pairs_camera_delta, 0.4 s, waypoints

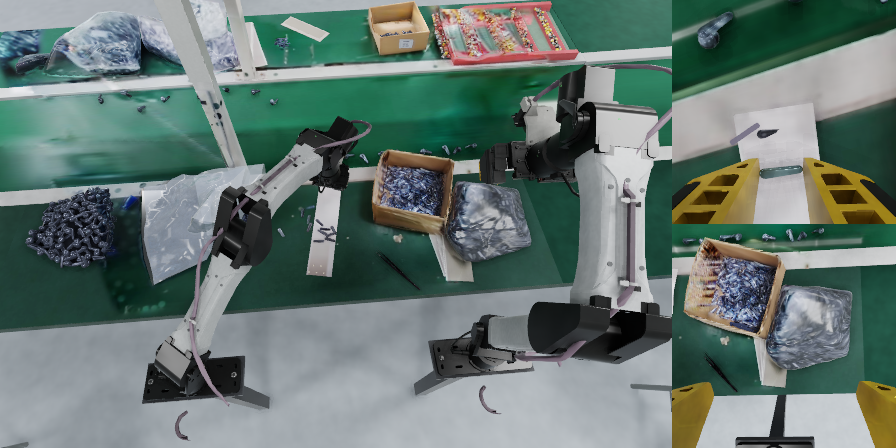R 332 -98 688, -3 6 100, 100 -4 3, 94. L -13 -116 1022, 5 16 99, 98 20 -8, 28. Camera 871, -3 -49 -87

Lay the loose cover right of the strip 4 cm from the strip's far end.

R: position x=+0 y=+0 z=+0 rotation rx=+0.1 ry=+0.0 rz=+0.0 | L: position x=+0 y=+7 z=+14 rotation rx=-0.1 ry=+0.3 rz=-0.1 grip=-10
